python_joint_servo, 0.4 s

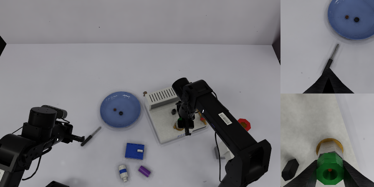R joints 24 101 90 -78 0 116, 296 -167 98, 0 1 -100, -100 2 0, 32. L joints -16 54 71 -72 -1 -1, 209 248 221, 56 -14 -82, -25 -97 0, 2. Camera -45 -5 877, 52 2 -85, 2 -100 -1
right.servo_j([0.415, 1.767, 1.566, -1.361, -0.002, 2.019])
right.gripper.move(0.032)
left.servo_j([-0.276, 0.940, 1.237, -1.257, -0.017, -0.013])
left.gripper.move(0.002)

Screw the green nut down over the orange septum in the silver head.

right.servo_j([0.413, 1.766, 1.564, -1.362, 0.006, 2.034])
right.gripper.move(0.050)
left.gripper.move(0.001)
